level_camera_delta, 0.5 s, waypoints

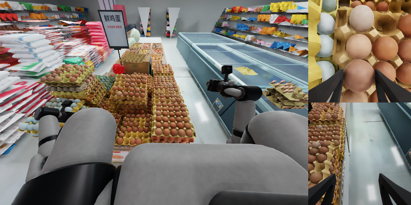R 384 317 482, 8 41 91, 100 0 -8, 59. L -567 534 355, 2 88 48, 100 -1 -4, 44. Base. Camera 738, 0 72 70, 100 -1 0

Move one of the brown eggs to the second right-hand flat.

R500500500500500500501 L532438521506503501495 B500500500
